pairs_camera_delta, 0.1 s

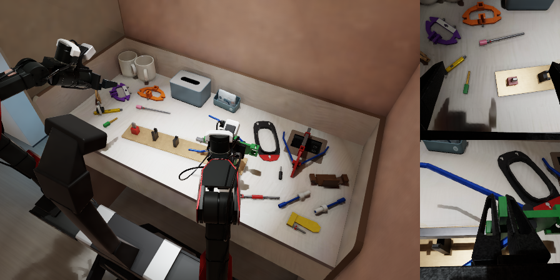R 87 -6 972, 35 -43 83, 93 28 -25, 7. L -359 -204 978, 38 -13 91, 88 36 -32, 101. Camera 854, 0 -67 -74

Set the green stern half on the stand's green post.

R: position x=+0 y=+4 z=+4 rotation rx=-0.3 ry=-0.1 rz=+0.0 grip=-7 | L: position x=+0 y=+0 z=+0 rotation rx=+0.1 ry=+0.0 rz=+0.0
